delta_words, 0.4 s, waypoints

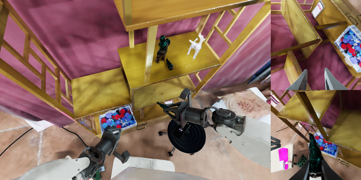R 134 552 199, -75 53 40, 63 37 69, 16. L -82 647 119, 41 64 64, -36 76 -54, 27. Base. Head 6 62. Camera 1119, 0 88 47, 100 0 0

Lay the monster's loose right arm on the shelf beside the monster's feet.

R right 41 up 56 away 36 tipaway 13 cw 7 tipright 10 close 4 L right 0 tipaway 0 open 1 B500500500 E500501
